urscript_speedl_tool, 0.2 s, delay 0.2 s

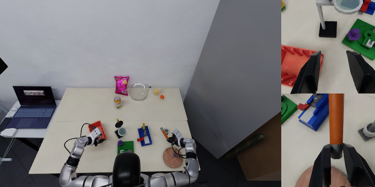R 222 988 411, -67 63 40, 65 22 73, 18. L -248 927 400, 57 66 49, 63 4 -78, 39. Camera 1089, 1 76 65, 100 -2 0

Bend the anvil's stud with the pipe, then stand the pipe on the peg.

speedl(in_tool([0.049, -0.040, 0.067, 0.08, 0.34, -0.08]), a=5) # right
rq_move(255) # right
speedl(in_tool([0.065, 0.062, 0.035, 0.04, 0.40, -0.01]), a=5) # left
rq_move(139) # left
